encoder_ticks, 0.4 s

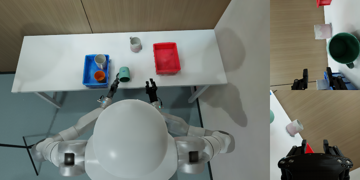R joints 15 47 -71 -114 -6 34 -53, 428 -113 187, 98 17 5, 4 -51 86, 36. L joints -11 42 60 -99 44 26 23, 467 99 117, 92 -39 -4, -5 0 -100, 37. Camera -7 -14 1184, 36 -1 -93, -2 -100 0
2218,2584,1235,747,1984,2432,1443,36,1926,2524,2734,926,2551,2344,2306,37

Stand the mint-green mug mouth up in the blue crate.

2205,2657,1254,688,2003,2423,1444,37,1896,2399,2747,1062,2581,2334,2318,38
